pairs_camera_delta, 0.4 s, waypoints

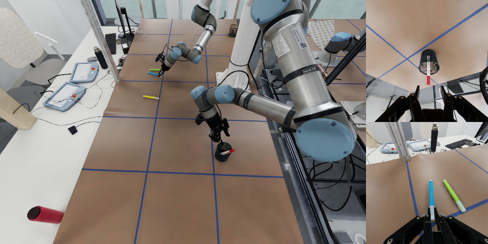R -206 -412 1466, -53 31 79, 36 -76 54, 14. L 227 95 910, 52 76 39, 61 -65 45, 60. Camera 989, -1 -58 -81

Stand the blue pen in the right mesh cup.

R: position x=+69 y=-122 z=+19 rotation rx=+4.3 ry=+7.8 rz=-6.3 grip=-14 | L: grip=+1
